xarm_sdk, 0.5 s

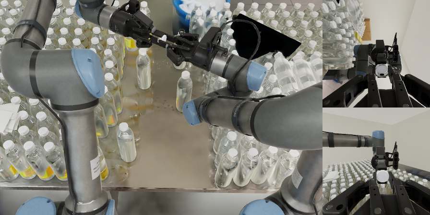R 496 -38 418, 50 86 0, 86 -50 0, 29. L 505 -23 418, -50 -87 1, 0 1 100, 29. Camera -252 -39 1077, 59 1 -80, 2 -100 0
right.set_servo_cartesian([496.0, -38.5, 418.0, 34.4, -90.0, -154.6])
right.set_gripper_position(285)
left.set_servo_cartesian([504.7, -23.0, 418.3, 89.6, -0.2, -30.0])
left.set_gripper_position(284)

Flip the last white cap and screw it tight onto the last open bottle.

right.set_servo_cartesian([495.9, -38.5, 418.0, -136.1, -89.9, 15.9])
right.set_gripper_position(2)
left.set_servo_cartesian([504.8, -23.1, 418.3, 89.6, -0.2, -30.0])
left.set_gripper_position(678)
